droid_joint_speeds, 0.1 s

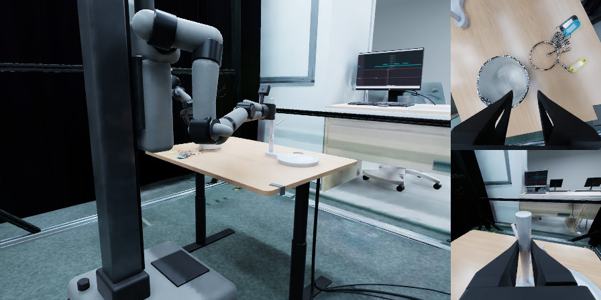R joints 14 15 -19 -124 5 19 6, 544 -65 201, 96 25 -8, 25 -97 0, 20. L joints -66 61 -91 -73 4 -36 -39, 381 279 112, 3 -45 -89, -89 40 -23, 43. Camera -503 -929 316, 65 73 -21, 75 -67 0

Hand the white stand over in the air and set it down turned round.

[0.14, -0.20, 0.12, -0.05, -0.20, 0.06, -0.24, 1.00, 0.00, 0.01, -0.01, -0.02, 0.01, 0.04, 0.01, 0.50]
